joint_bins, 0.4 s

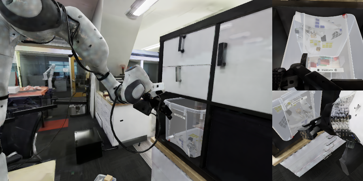R joints 7 13 -6 -126 -11 180 14, 701 27 276, 64 -1 -77, 2 100 0, 88. Camera 235 -459 521, 48 86 -15, 87 -49 2

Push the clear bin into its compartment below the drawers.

128 128 128 128 128 128 128 255
